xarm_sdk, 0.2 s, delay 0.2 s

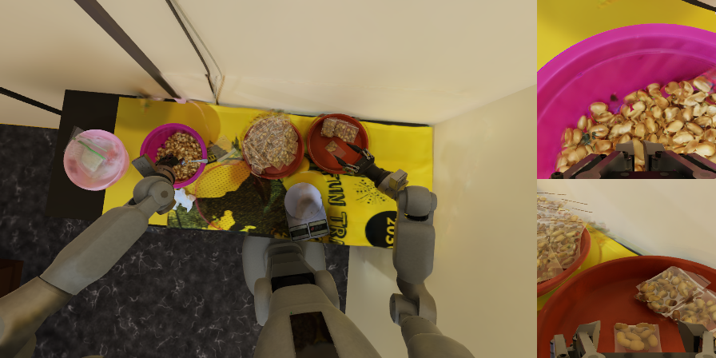R 498 -253 64, 72 49 -50, 56 -83 0, 66. L 568 416 50, 56 21 -80, 35 -94 0, 9. Camera 372 47 834, 6 -1 -100, -12 -99 0
right.set_servo_cartesian([497.7, -252.5, 63.7, -179.9, -60.0, 34.1])
right.set_gripper_position(547)
left.set_servo_cartesian([568.0, 416.2, 49.8, -179.9, -36.4, 20.2])
left.set_gripper_position(77)

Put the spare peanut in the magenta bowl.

right.set_servo_cartesian([497.8, -252.5, 63.6, -179.9, -60.0, 34.2])
right.set_gripper_position(548)
left.set_servo_cartesian([567.9, 416.9, 48.1, -179.6, -35.9, 20.1])
left.set_gripper_position(220)
